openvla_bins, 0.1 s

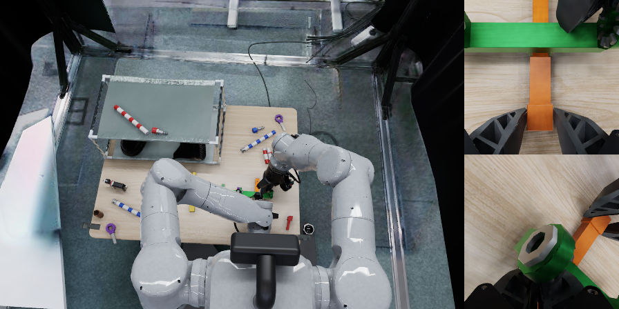R 122 143 1330, -26 66 70, -73 34 -59, 0. L 90 226 1300, 3 12 99, 100 6 -4, 24. Camera 1304, 0 -38 -92

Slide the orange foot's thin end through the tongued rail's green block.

128 128 128 128 128 128 1 128 127 128 128 128 128 34
